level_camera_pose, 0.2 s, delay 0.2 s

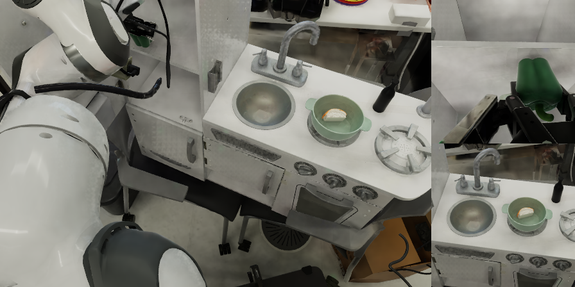R -163 565 635, 24 77 59, -93 0 37, 42. Camera 1034, 0 86 52, 100 0 0
R459641409524577559407500537042

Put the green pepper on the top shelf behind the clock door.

R460642416523576560407500536002
